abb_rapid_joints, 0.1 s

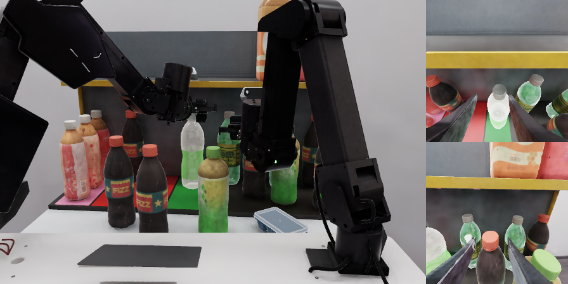R joints 32 113 28 91 36 -5, 408 -182 215, 99 -10 5, -10 -100 1, 54. L joints -45 115 67 33 -43 -10, 451 2 234, 97 -4 -23, -4 -100 -1, 54. Camera -465 -119 404, 96 5 -27, 5 -100 0
T_ROB_R: MoveAbsJ [31.6,113.0,28.3,90.8,35.8,-4.6], vmax, fine, tool0;
T_ROB_R: g_MoveTo 54.4;
T_ROB_L: MoveAbsJ [-45.4,114.9,67.1,32.8,-43.3,-9.5], vmax, fine, tool0;
T_ROB_L: g_MoveTo 54.2;

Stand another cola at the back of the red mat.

T_ROB_R: MoveAbsJ [30.7,115.3,30.0,92.1,34.4,-4.2], vmax, fine, tool0;
T_ROB_R: g_MoveTo 40.4;
T_ROB_L: MoveAbsJ [-46.1,102.3,57.3,25.7,-40.0,-11.8], vmax, fine, tool0;
T_ROB_L: g_MoveTo 54.7;
